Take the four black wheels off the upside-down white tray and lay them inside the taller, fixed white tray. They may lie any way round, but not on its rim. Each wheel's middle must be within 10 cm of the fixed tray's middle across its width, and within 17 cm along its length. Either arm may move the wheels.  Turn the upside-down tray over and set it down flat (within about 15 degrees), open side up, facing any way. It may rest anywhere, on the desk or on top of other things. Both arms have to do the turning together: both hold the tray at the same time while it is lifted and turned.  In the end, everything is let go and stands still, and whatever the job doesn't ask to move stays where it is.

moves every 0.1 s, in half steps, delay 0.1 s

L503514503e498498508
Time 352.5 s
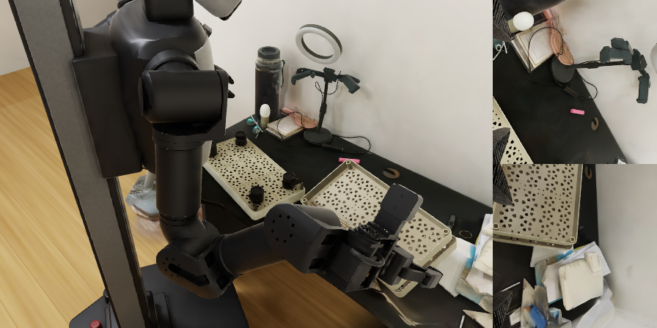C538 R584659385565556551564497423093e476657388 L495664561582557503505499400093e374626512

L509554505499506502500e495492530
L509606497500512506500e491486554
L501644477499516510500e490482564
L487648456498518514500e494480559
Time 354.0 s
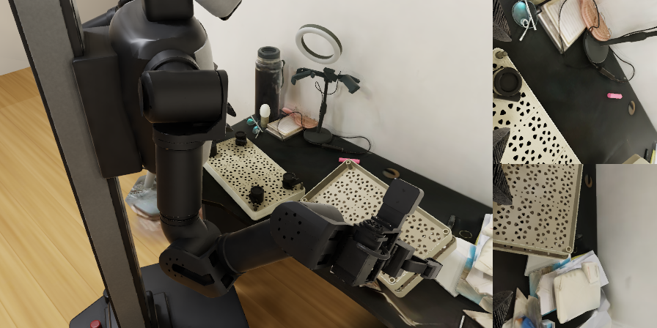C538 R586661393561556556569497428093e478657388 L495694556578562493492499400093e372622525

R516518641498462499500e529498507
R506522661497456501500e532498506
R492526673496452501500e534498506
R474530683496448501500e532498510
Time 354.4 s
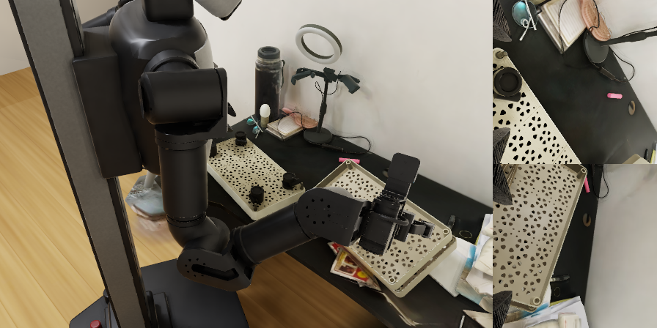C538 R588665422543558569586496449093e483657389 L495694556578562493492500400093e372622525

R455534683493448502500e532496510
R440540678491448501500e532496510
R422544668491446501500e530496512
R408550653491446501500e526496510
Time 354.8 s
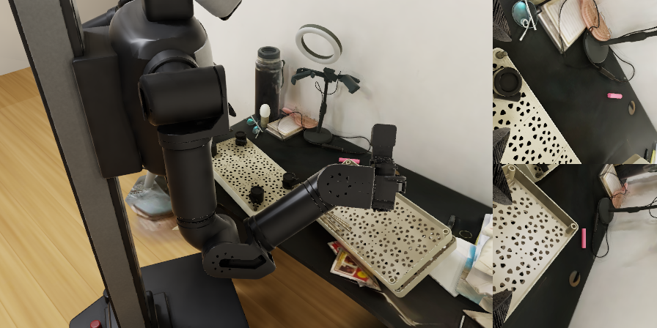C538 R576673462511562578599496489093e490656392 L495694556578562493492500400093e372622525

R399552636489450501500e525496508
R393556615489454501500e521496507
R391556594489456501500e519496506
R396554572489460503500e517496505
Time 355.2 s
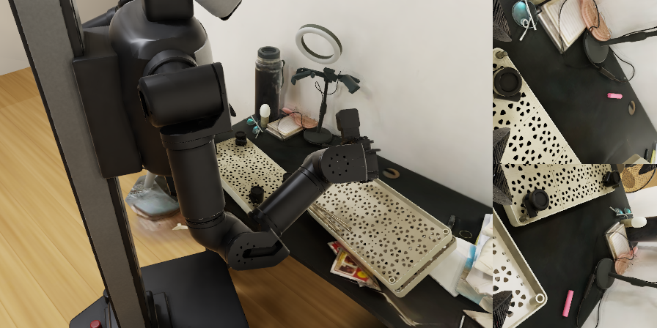C538 R557683484489567574598496518093e494655393 L495694556578562493492500400093e372622525

R407548555491466501500e515496505
R425540539493472502500e512496502
R445532522493480502500e508498500
R467518511496490499500e504498499
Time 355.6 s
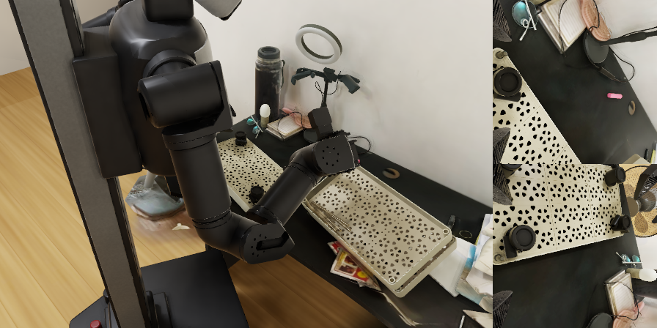C538 R540692494472570565592500540093e496655394 L495694556578562493492500400093e372622525

R486508504e501500498
R496502501
hold
hold
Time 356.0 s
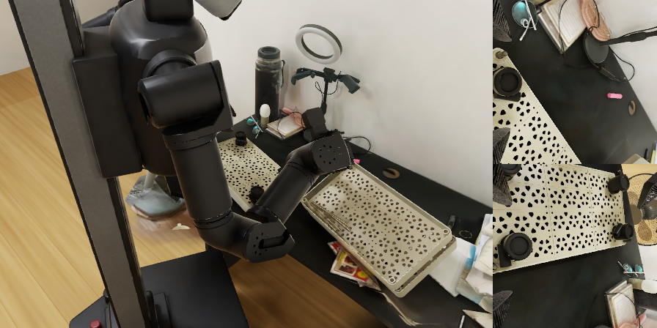C538 R537693495470571564591500542093e496655394 L495694556578562493492500400093e373622525

hold
R499508504500500500477 L504508501500500500477
R496516507500500500477 L506516500500500500477
R493524510499498502481 L509522499500500500481
R491526514499498502492e509496497 L511524499500500500492
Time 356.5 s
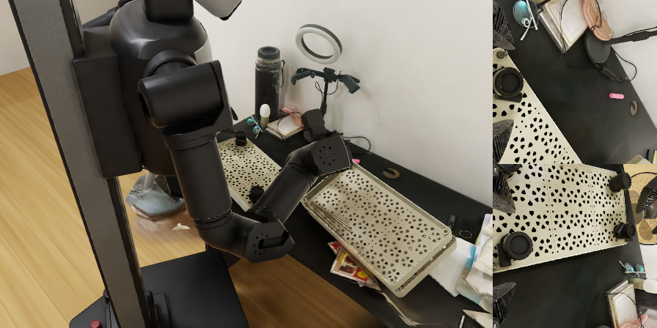C538 R537695496470571564591500542075e496655394 L495696557578563493492500400074e373623526

R493526515e512496495 L511524499
R496518505 L508514500e504502514
R496518507 L506516500e503502516
R496522511 L507522498
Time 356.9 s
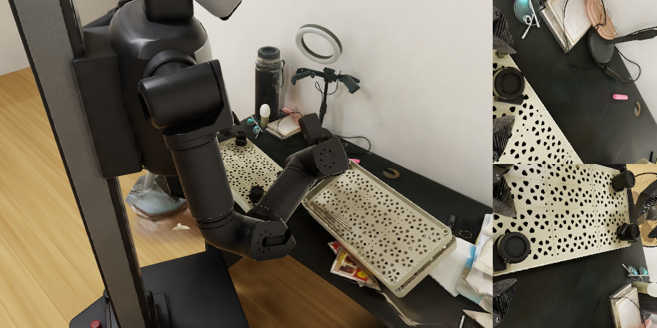C538 R535700498470571563590500543070e497654394 L497700557578563494492500400070e375625527

R493526515 L509528499
R495516509e508496496 L508516500
R496514507e511496493 L508512500
R498516506 L508514500
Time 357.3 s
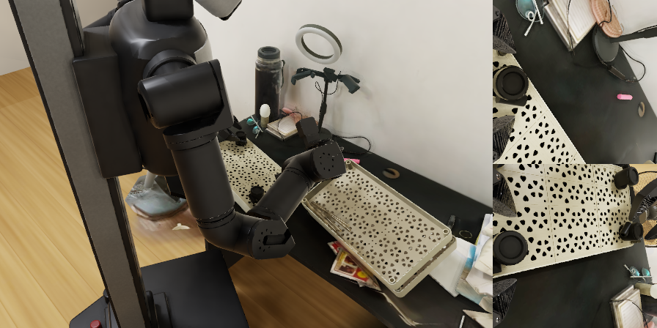C538 R534704500470571564590500543070e497654395 L498704557578563493492500400070e376626529

R496512505500500500460 L506510500500500500460
R499502504500500500460 L503504499500498500460
R499500502500500500460 L502500501500498500460
R499500502500500500460 L503500499500500500460
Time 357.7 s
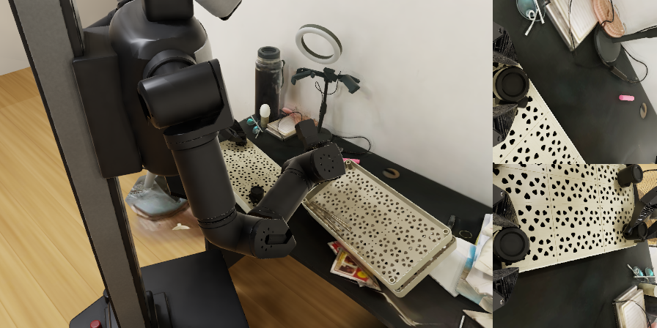C538 R534705500470571563590500543044e498654394 L499706557578563494492500400042e377627529

R499500502500500500460 L503500499500500500460
R499500502500500500460 L501500498500500500460
R499500502500500500460 L501500498500500500460
R500492500 L501490498
R500482500 L501482498
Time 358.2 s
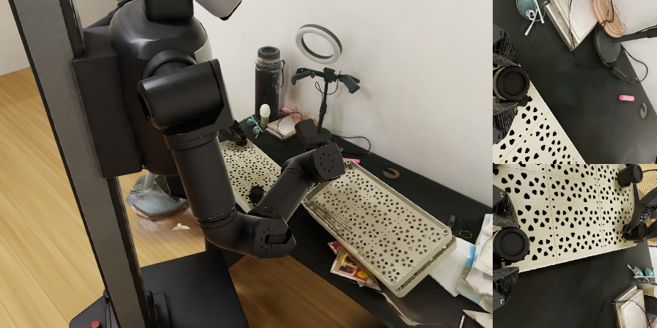C538 R534705501470571563590500543044e498654394 L499706557577563494492500400040e377627529

R499474496 L506476495
R502472488 L509476492
R505472485e511492478 L509476490
R502476482e510492476 L510480488
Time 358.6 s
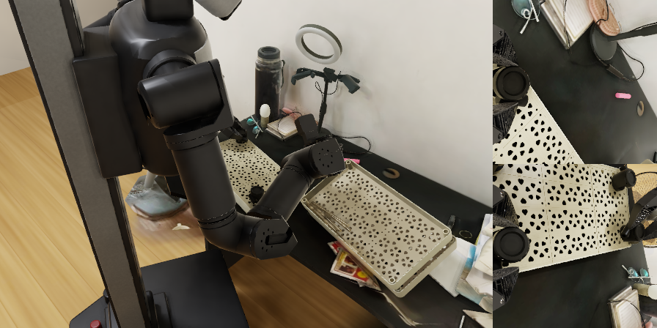C538 R533701500470571563590500543044e498654393 L499702555577563493492500400040e376626529

R502476480 L511484487
R500478479 L512486483
R501486484 L509490486
R500488485 L509490486
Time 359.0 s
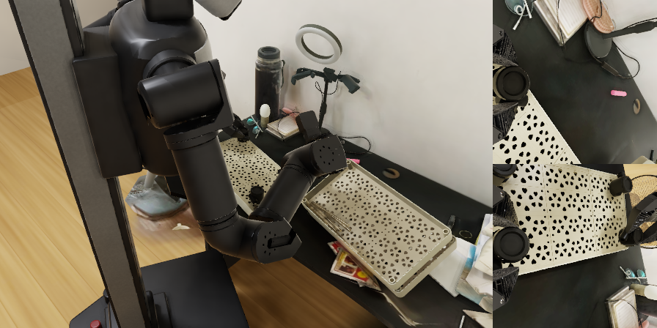C538 R533697496470571563590500543044e499653389 L501699553577563494492500400040e376626529

R500486485 L509490486
R501484484 L509490484
R501486484 L508490488
R500488485 L507492490
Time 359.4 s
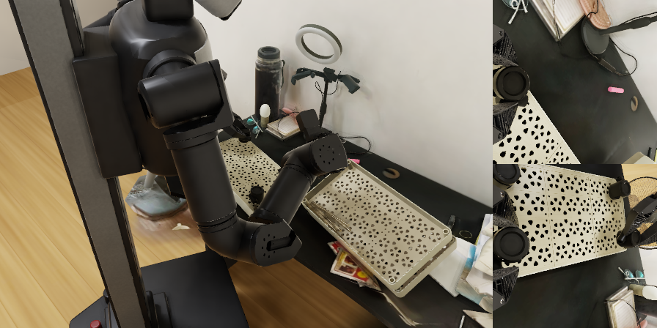C538 R533694494470571563590500543044e499652387 L502698551577563494492500400040e376626529

R500490487 L509492490
R500490487 L509492492
R502490488 L507492492
R501490490 L507492492
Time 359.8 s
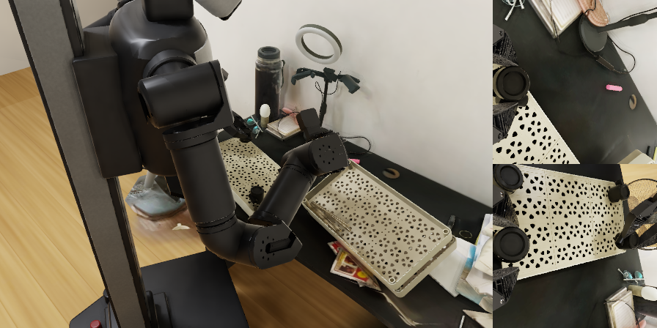C538 R533692491470571563590500543044e499652385 L503697549577563494492500400040e376627528

R500492492 L507494492
R500492492 L506494494
R501492490 L506492494
R501492490 L506492494
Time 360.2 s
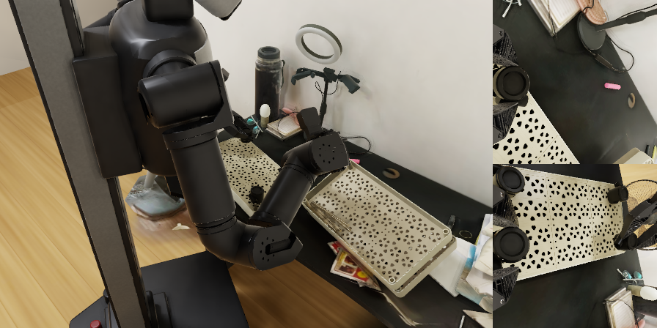C538 R533691490470571563590500543044e499652385 L504696548577563493492500400040e376627528

R499494489 L506494494
R499492491 L506494494
R500492492 L506494494
R501492490 L506492494
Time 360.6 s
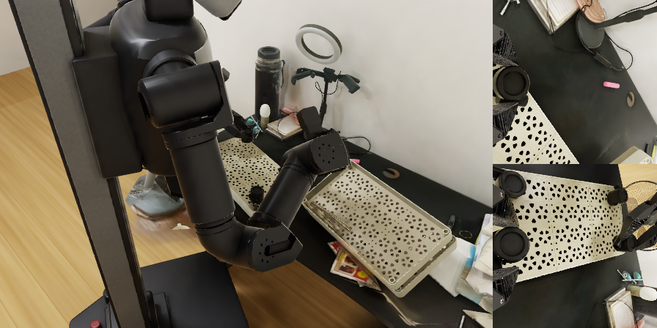C538 R533689489470571563590500543044e498651383 L504695547577563493492500400040e376627528

R501494490 L506494494
R500494492 L506494495
R500496494 L505496497
R501498496 L504496499
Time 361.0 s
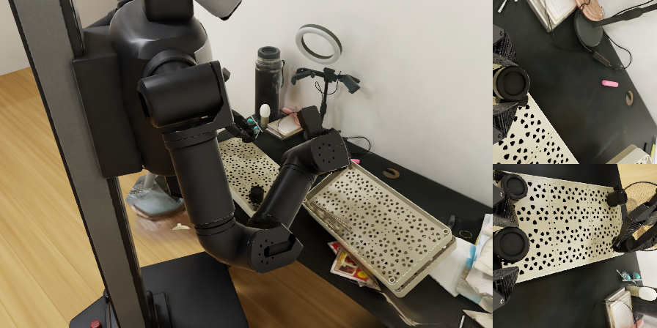C538 R533688488470571563590500543044e498651383 L505695546577563493492500400040e377627528

L503496499
L503496499
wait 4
R505498497503502499490e497500497
R523494493505504497490e490502497
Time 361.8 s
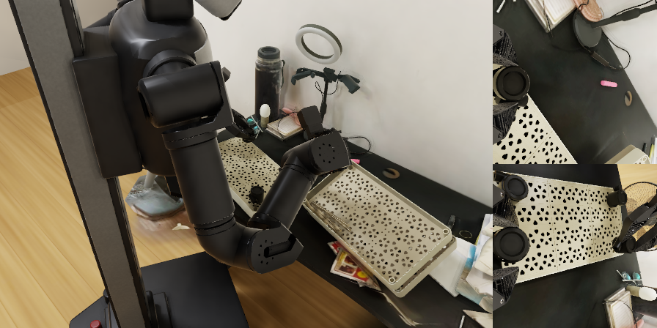C538 R533688488470571564590500543044e498651382 L505694546577563494492500400040e377627528

R545490483510508495490e481504494
R567488468517514493490e471506491
R583488451520518490490e460508487
R594490427519522487490e454508486
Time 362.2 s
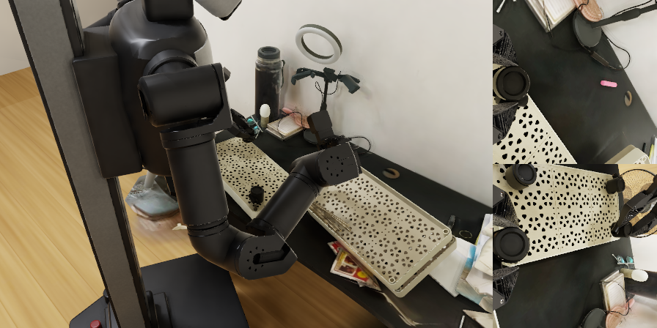C538 R543685483477566572592491537044e494652381 L505694546577563494492500400040e377627528

R597492405519526485490e448506484
R595496383518530483490e443504480
R585500363514532481490e441500480
R570500350510530480490e441498480
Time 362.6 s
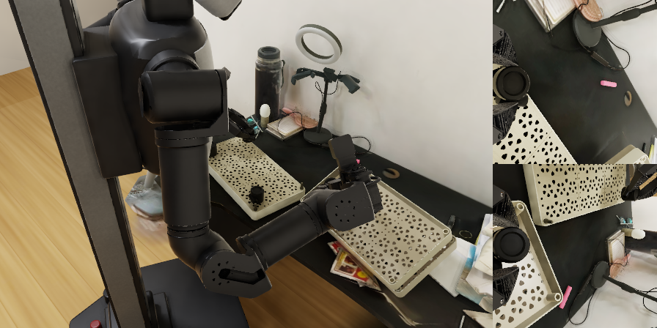C538 R562683463498557582595475519044e484652377 L505694546577563494492500400040e377627528

R554500347506530481490e445496481
R539500355503528482490e448494484
R523500373503522484490e456494486
R513502399501518490490e466494489
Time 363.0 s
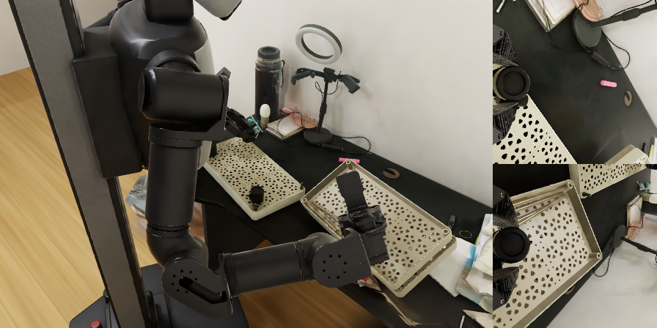C538 R572682435521552583592461501044e474652373 L505694546577563494492500400040e377627528

R505502437500512494490e479496493
R501502475e490498499
R499502496
hold
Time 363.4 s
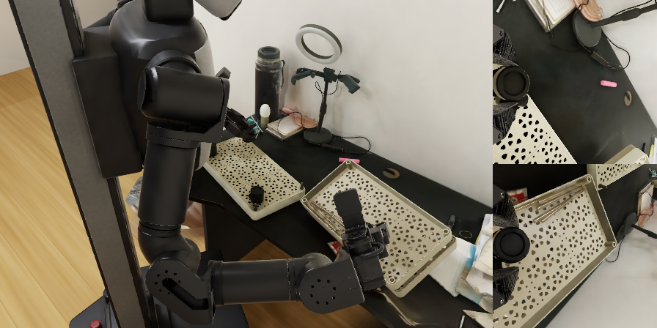C538 R573682424529551581590457495044e470651372 L505694546577563494492500400040e377628528

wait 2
L506500495499500497490e503504499
L520502483497502497490e510514501
L538504466494506494490e522528505
L560502448493510489490e536542507
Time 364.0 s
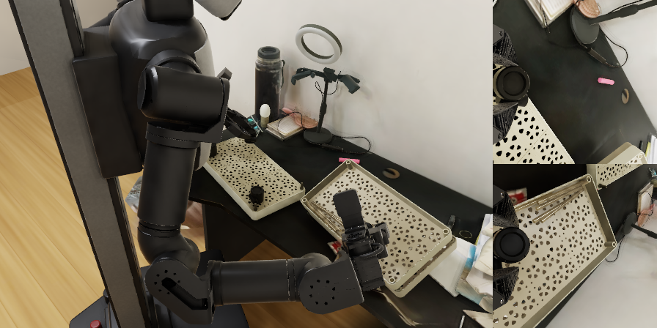C538 R573682424529551581590457494044e470651372 L508694543579561492491498400040e379630528

L578500426491514489490e549552511
L593492405490518486490e563560513
L604484388490522484490e574562517
L609478373491528482490e586562521
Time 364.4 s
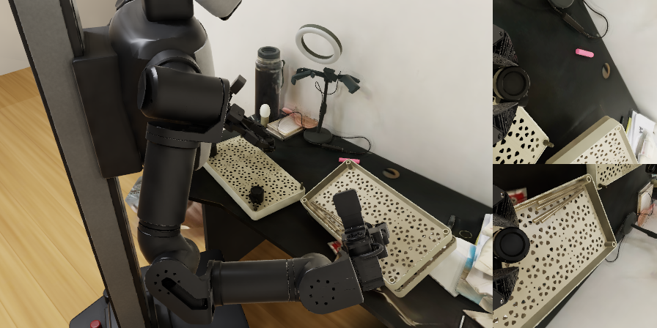C538 R573682424529551581590457494044e470651372 L524693527582553480481493402040e389640530

L610470358495532482490e598560522
L602464350499536483490e607554525
L592460340503540482490e615546528
L579462340508542482490e621534530
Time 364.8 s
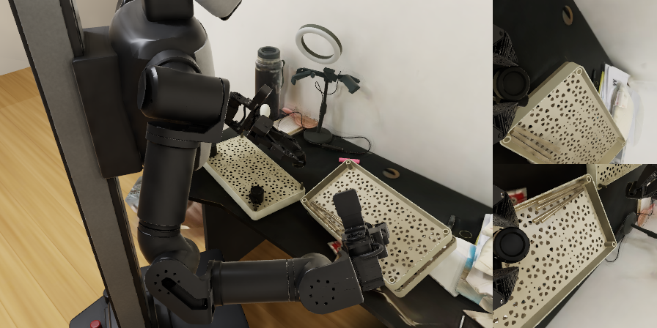C538 R573682424529551581590457494044e470651372 L548686495581541458456495411040e411652535

L562468343514544483490e623522530
L547476356519544485490e622512532
L534486370524542484490e619500533
L522500390528538484490e613488533
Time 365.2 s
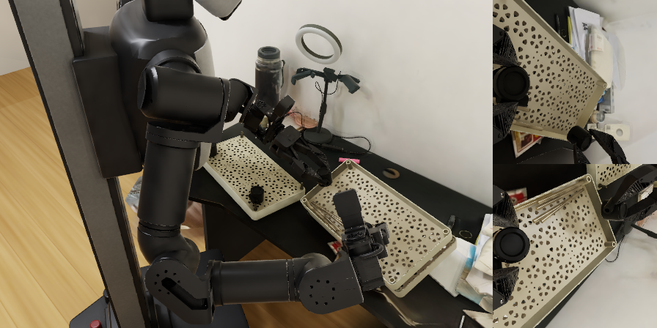C538 R573682424529551581590457494044e470651372 L557681469571539442434509425040e432655540

L513512412532536485490e606480531
L508522435536532486490e596474528
L507530456535528488490e586470527
L508534475533524489490e574468523
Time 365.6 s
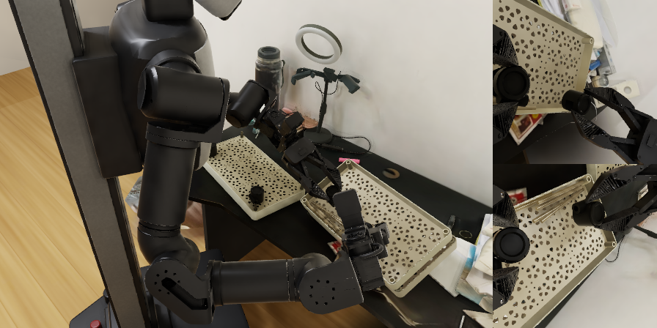C538 R573682424529551581590457494044e470651372 L560683452561545435421530447040e452652546

L509534492530518491490e560470521
L508532502525514493490e547474517
L507524504519510493490e534478513
L506516508512506495490e520486510
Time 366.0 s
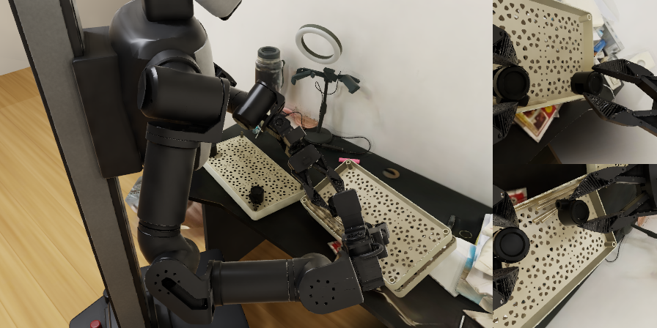C538 R573682424529551581590457494044e470651372 L562688450556554437418543463040e464646549

L503508505e507494504
L503506505
L501504504
L499504504
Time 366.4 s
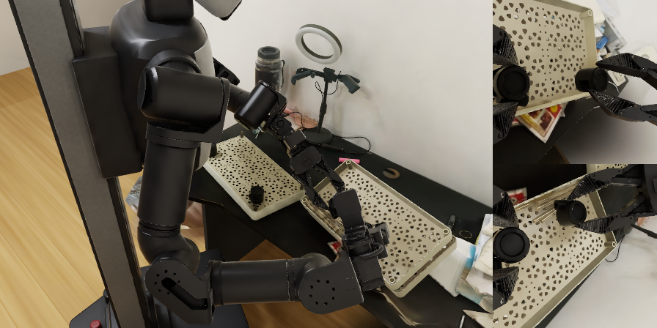C538 R573682424529551581590457494044e470651372 L562689450556555438418546467040e466645550

L499502502
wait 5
R505506497 L501506498
R509514492 L502508494
R514520490 L503510490
R516522490 L506510487
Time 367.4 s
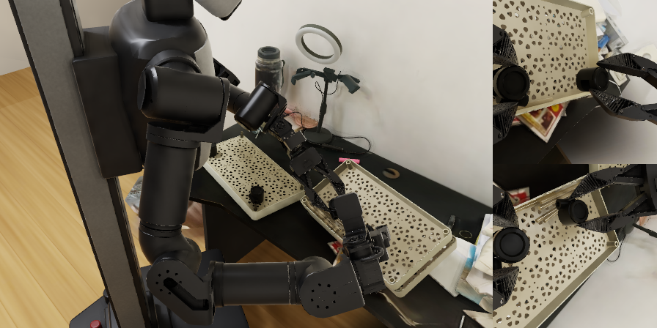C538 R574684423529551581590457494044e471651372 L562690450556555438418546467040e466645549

R518522489 L506512487
R513516493 L505508491
R513516493 L505506491
R513520492 L505508491
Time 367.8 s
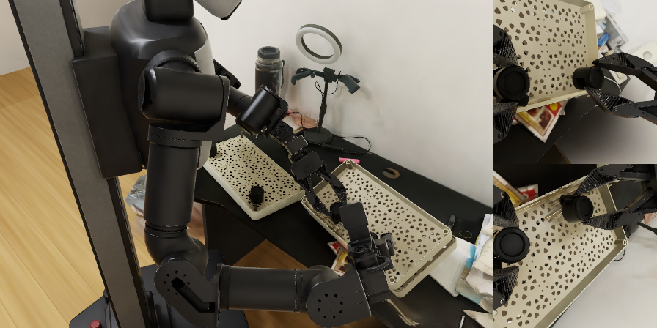C538 R577688421529551581590457494044e474651372 L563692448556555438418546467040e467646547

R516522488 L506512487
R513514493 L505508491
R511516497 L508514496
R512522502 L510520501
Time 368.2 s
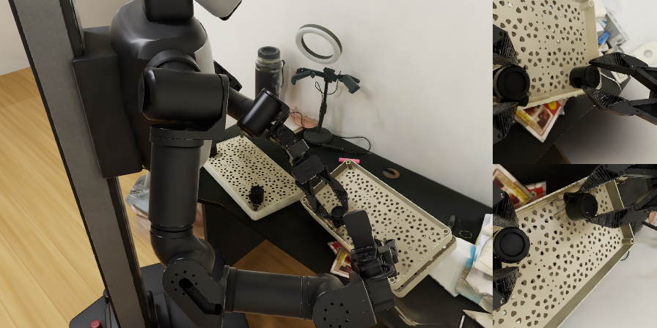C538 R579691419529551581590457494044e477651372 L564694446556555438418546467040e468646546

R514526502 L511526504
R512516502 L508516500
R510514501 L508514500
R510516503 L510516501
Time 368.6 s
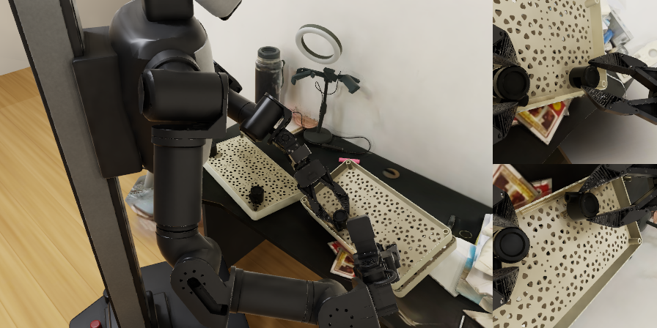C538 R581695420529551581590457494044e480651372 L566698446556555438418546467040e468647544

R508512502500498500514 L507512504500500500514
R504502501500498500511 L503504503500500500511
R502498501498500499510 L502498501500500500510
hold
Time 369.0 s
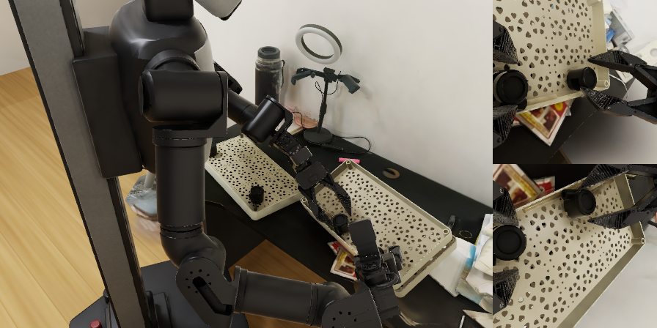C538 R582697420529551581590457494052e482651373 L566700446556555438418546467048e469647544

hold
hold
hold
R497494497 L499492497
R493484496 L495484496
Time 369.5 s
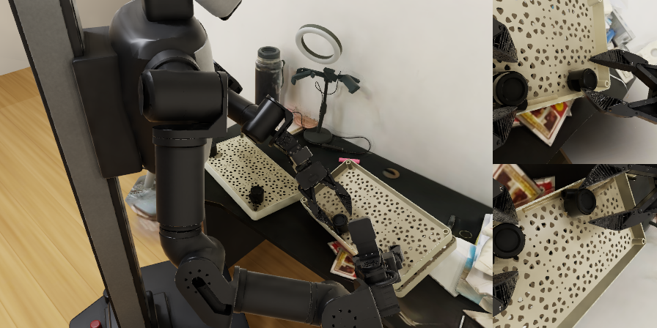C538 R582697420529551581590457495054e482651372 L566699447556555438417546467050e469647544

R488478498 L490476499
R487476502 L489474507
R486478504 L493474510
R487480507500500500512 L493476515500498500515
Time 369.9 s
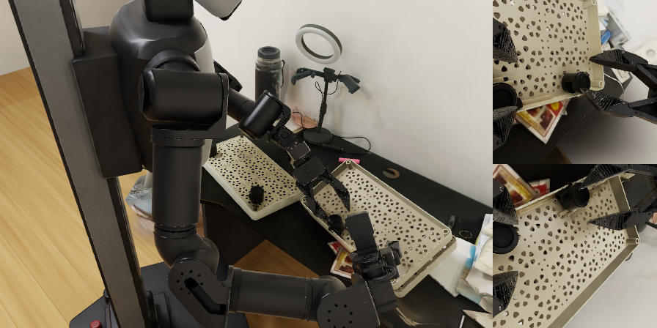C538 R580693420529551581590457494054e479651372 L564695447555555438417546467050e468646546

R489484509500500500512 L496478520500498500515
R488484513500498500510 L497478522498500499511
R491490508 L499486516
R494490506500500500505 L499488516500500500506
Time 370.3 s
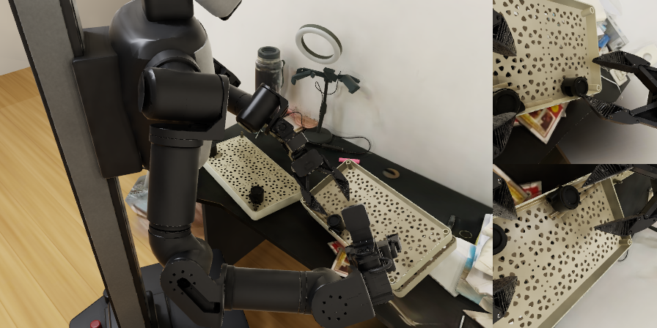C538 R578689422529551581590457495065e476651372 L563691450556555438418546467064e467645549

R493490508 L497486516500500500505
R494494506 L500488513
R496498501 L501496504
hold
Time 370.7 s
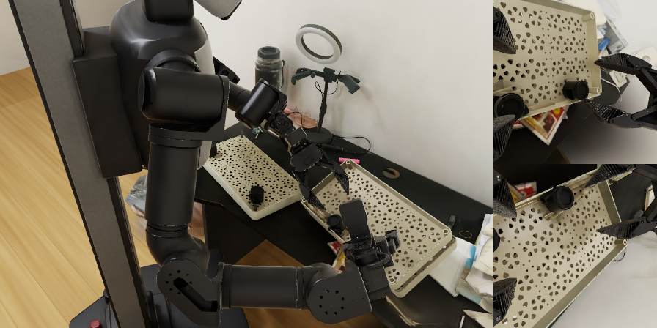C538 R577688423530551581590457494069e474651372 L563689452556555438418546467069e466645551

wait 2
Le498502499
L496500501495498503500e490506499
L491498501489496507500e476512497
L484498505482496509500e462520494
L482496511478494510500e448524492
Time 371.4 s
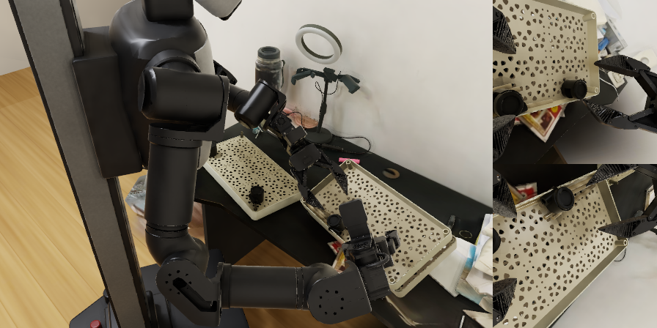C538 R577688423529551581590457495069e474651372 L562688452555553436417542463069e462646550

L478502523477490514500e436526490
L475502532474488515500e426524489
L473504546472486514500e415522490
L467510565472484514500e403518488
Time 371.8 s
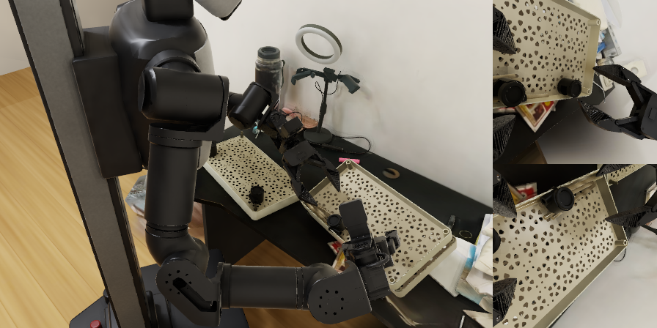C538 R577688423529551581590457495069e474651372 L557688456554546430416527453069e450651548

L460518580474482515500e395512488
L451526596477480514500e388504488
L441530609479480512500e384494489
L428536622486480512500e380482488
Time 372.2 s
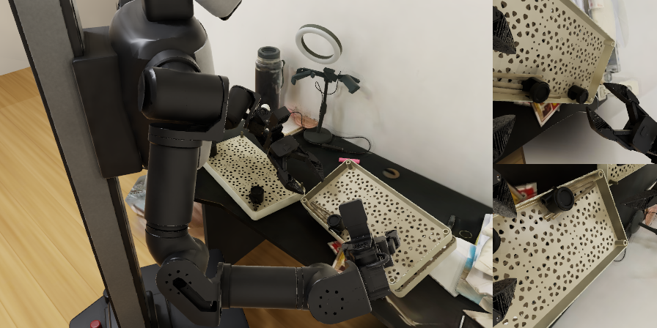C538 R577688423529551581590457495069e474651372 L548691471558538428420509440069e429652546

L415538631490480512500e380472488
L401538635494480513500e382460490
L388538637500482513500e385448491
L379530632505486512500e393438494
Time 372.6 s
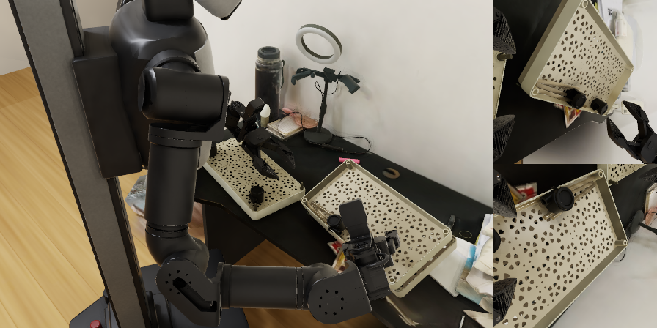C538 R577688423529551581590457495069e474651372 L530697496564538433428499431069e406646543

L372522627507490513500e401430496
L368514620511492512500e411424497
L371506610513496511500e419420498
L373496596515500511500e430418501
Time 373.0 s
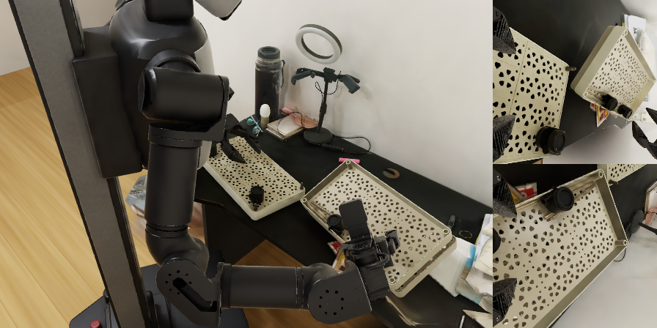C538 R577688423529551581590457495069e474651372 L505700519564546439432497427069e387633542

L383490587515502513500e442420503
L394484571515504513500e453424504
L409480562514506509500e463430505
L424478549512506508500e473440506
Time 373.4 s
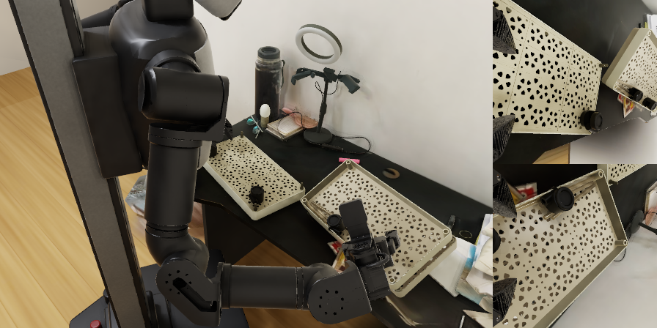C538 R577688423529551581590457495069e474651372 L483698535559556442431499428069e376618543

L437484539510506509500e480450504
L456486526506506506500e486464504
L476490516506504502500e492478504
L489496507e497490501
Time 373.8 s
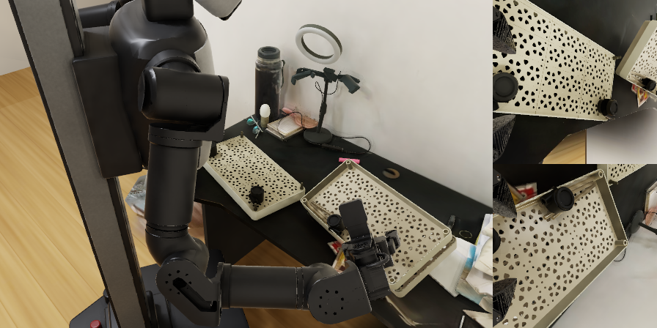C538 R577688423529551581590457495069e474651372 L472695541554562443428499431069e372609543

L497500503
hold
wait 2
R501498509501498503500e504500499
R500494534501494504500e509498497
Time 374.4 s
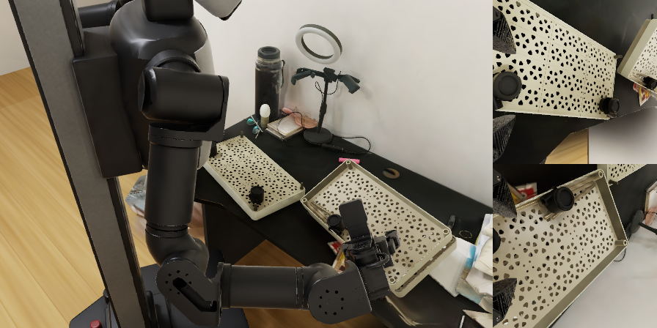C538 R577688423529551581590457494069e474651372 L471694542554563444428500431069e372608543

R495488568499490504500e515496492
R485482602498484506500e520494490
R465484625497480510500e525492487
R445486640496478511500e528490486
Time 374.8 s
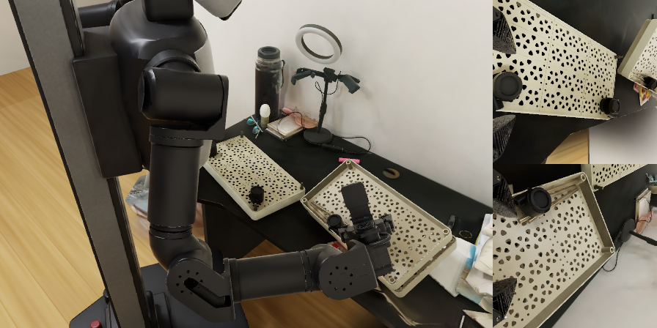C538 R575686438521553582593463501069e477650371 L471694542554563444428500431069e372608544

R417494644495474515500e528488484
R391504640493474517500e531486482
R371512625488474517500e527484479
R350518604486474519500e527484481
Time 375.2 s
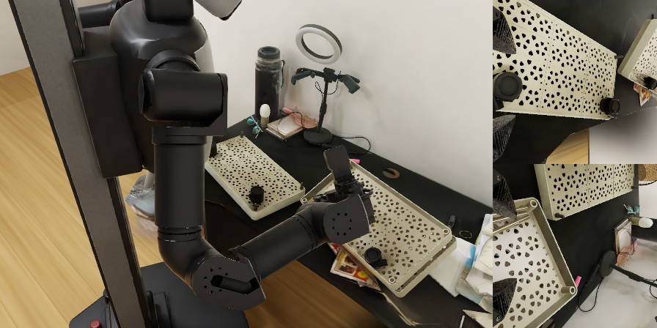C538 R558686465501558581595475516069e483648368 L471694542554563444428500431069e372608544

R343522579485476520500e523484480
R343526553483480520500e521484481
R356524532484482516500e516484482
R376518515488484513500e513486485
